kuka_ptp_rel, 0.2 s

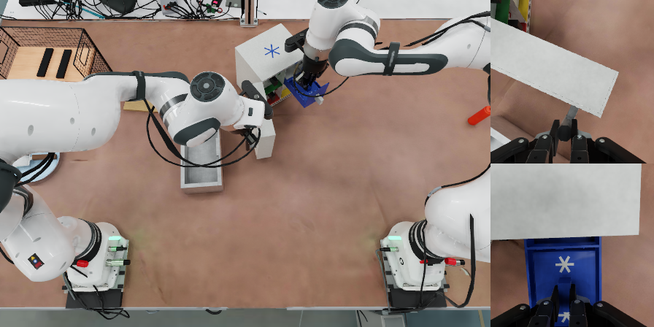R joints -31 61 82 -104 -63 103 36, 526 -193 164, 0 -2 -100, 55 -84 1, 15. L joints -48 4 -11 -132 4 153 -7, 319 21 207, 16 -25 -96, -82 -57 1, 18. Camera -90 27 1044, 34 0 -94, 0 -100 0

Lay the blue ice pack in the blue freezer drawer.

R: PTP_REL {A1 -0.03, A2 -0.17, A3 -0.10, A4 -0.05, A5 0.14, A6 0.16, A7 -0.10}
R: GRIP(0.2)
L: GRIP(0.0)
